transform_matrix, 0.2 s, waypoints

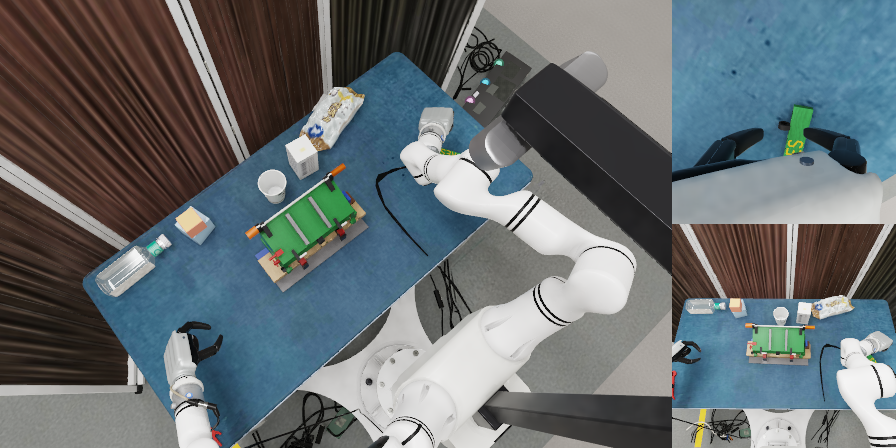R 471 -395 80, -6 9 -99, 64 -76 -11, 38, tips -9 70 130, -9 130 136, -15 88 81, -33 87 76, -52 92 73. L 400 345 146, 3 -80 -60, 94 23 -25, 30, tips -7 72 138, -6 124 144, 6 89 89, 23 90 84, 42 97 82. Camera 139 207 1201, 26 -21 -94, -64 -77 0
right matrix: 0.764 0.642 -0.065 0.471 0.645 -0.758 0.094 -0.395 0.011 -0.114 -0.993 0.080; gripper: 0.038; thumb: -0.009 0.070 0.130; index: -0.009 0.130 0.136; middle: -0.015 0.088 0.081; ring: -0.033 0.087 0.076; little: -0.052 0.092 0.073
left matrix: -0.333 0.942 0.034 0.400 0.561 0.227 -0.796 0.345 -0.758 -0.246 -0.604 0.146; gripper: 0.030; thumb: -0.007 0.072 0.138; index: -0.006 0.124 0.144; middle: 0.006 0.089 0.089; ring: 0.023 0.090 0.084; little: 0.042 0.097 0.082

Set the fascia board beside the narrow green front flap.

right matrix: 0.825 0.555 -0.103 0.439 0.562 -0.825 0.052 -0.429 -0.056 -0.101 -0.993 0.057; gripper: 0.046; thumb: -0.009 0.071 0.130
left matrix: -0.316 0.949 0.018 0.378 0.691 0.243 -0.681 0.375 -0.651 -0.203 -0.732 0.139; thumb: -0.007 0.073 0.137
